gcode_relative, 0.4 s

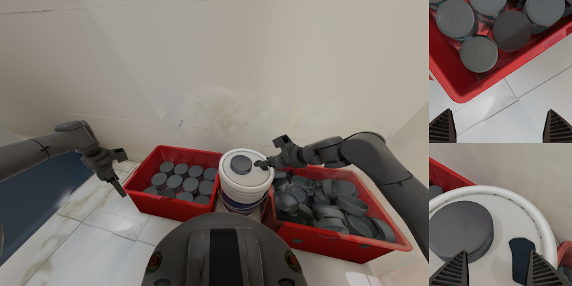R 533 -226 465, 59 29 -75, 44 -90 0, 78. L 435 513 393, 0 0 -100, -72 -69 0, 118. Base. Camera 41 26 983, 79 0 -62, 0 -100 -1

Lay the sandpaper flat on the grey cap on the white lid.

T1 G91 G1 X2.1 Y-31.8 Z4.9 A-2.6 B5.6 C4.3 S69.8
T2 G91 G1 X0.0 Y0.0 Z0.0 A0.0 B0.0 C0.0 S120.0
